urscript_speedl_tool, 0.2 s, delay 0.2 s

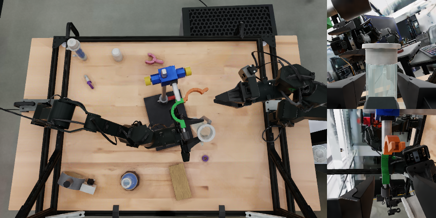R 155 636 166, -98 10 -15, 9 99 6, 41. L 120 722 92, 95 -24 18, 27 39 -88, 46. Camera 949, -1 98 21, 100 1 0

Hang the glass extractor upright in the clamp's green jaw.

speedl(in_tool([0.000, 0.000, 0.000, 0.00, 0.00, 0.00]), a=5) # right
rq_move(123) # right
speedl(in_tool([0.016, -0.047, -0.001, 0.07, 0.00, -0.30]), a=5) # left
rq_move(254) # left
